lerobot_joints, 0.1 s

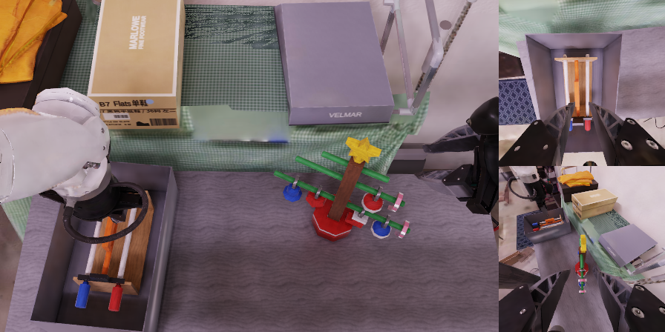R joints -59 15 74 -117 66 40 60, 341 -231 240, 29 58 -76, 90 -44 0, 45. L joints -65 -69 85 -120 -169 37 15, 327 224 67, 1 0 -100, -10 -100 0, 31. Camera 24 3 876, 44 0 -90, 1 -100 0
{"right_j1.pos": -59.0, "right_j2.pos": 15.4, "right_j3.pos": 74.0, "right_j4.pos": -117.1, "right_j5.pos": 66.3, "right_j6.pos": 39.7, "right_j7.pos": 60.5, "right_grip.pos": 51, "left_j1.pos": -65.2, "left_j2.pos": -69.1, "left_j3.pos": 84.7, "left_j4.pos": -120.3, "left_j5.pos": -169.0, "left_j6.pos": 37.1, "left_j7.pos": 15.1, "left_grip.pos": 35}

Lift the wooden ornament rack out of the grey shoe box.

{"right_j1.pos": -63.6, "right_j2.pos": 12.2, "right_j3.pos": 78.8, "right_j4.pos": -117.4, "right_j5.pos": 64.6, "right_j6.pos": 41.7, "right_j7.pos": 59.3, "right_grip.pos": 51, "left_j1.pos": -63.6, "left_j2.pos": -68.6, "left_j3.pos": 85.0, "left_j4.pos": -120.0, "left_j5.pos": -168.0, "left_j6.pos": 35.7, "left_j7.pos": 14.9, "left_grip.pos": 34}
